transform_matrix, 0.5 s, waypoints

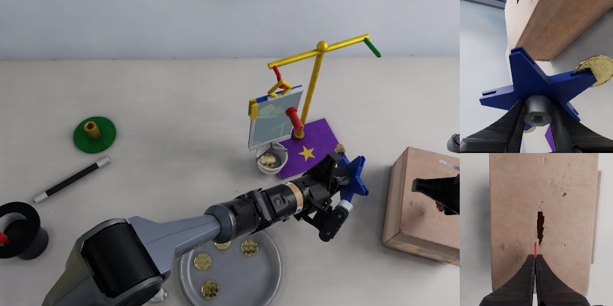R 280 -375 158, 24 -5 -97, -25 -97 -1, 1. L 338 -199 122, 47 -76 -44, -36 29 -89, 24. Camera 2 -2 862, 47 2 -88, 2 -100 -1
right matrix: 0.939 -0.248 0.239 0.280 -0.244 -0.969 -0.047 -0.375 0.243 -0.015 -0.970 0.158; gripper: 0.001
left matrix: -0.806 -0.356 0.474 0.338 -0.577 0.288 -0.765 -0.199 0.136 -0.889 -0.437 0.122; gripper: 0.024

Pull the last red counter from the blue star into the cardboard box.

right matrix: 0.934 -0.258 0.246 0.283 -0.251 -0.966 -0.063 -0.380 0.254 -0.003 -0.967 0.161; gripper: 0.000
left matrix: -0.644 -0.668 0.373 0.290 -0.765 0.558 -0.322 -0.071 0.006 -0.492 -0.870 0.119; gripper: 0.012
